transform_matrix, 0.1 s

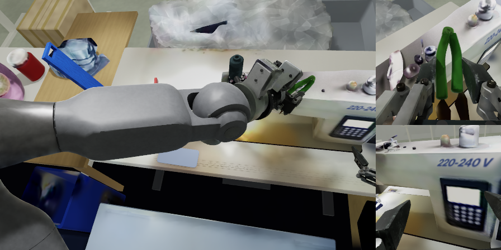R 421 -338 220, 93 24 -27, 25 -97 -1, 88. L 522 -155 320, 55 -60 -59, -74 -67 0, 30. Camera 154 -2 870, 44 18 -88, 8 -98 -16
right matrix: 0.262 0.247 0.933 0.421 0.053 -0.969 0.242 -0.338 0.964 -0.014 -0.267 0.220; gripper: 0.088
left matrix: 0.396 -0.738 0.546 0.522 -0.436 -0.675 -0.596 -0.155 0.808 -0.002 -0.589 0.320; gripper: 0.030

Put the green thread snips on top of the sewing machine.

left matrix: 0.372 -0.766 0.524 0.538 -0.444 -0.642 -0.624 -0.188 0.815 0.000 -0.580 0.328; gripper: 0.000
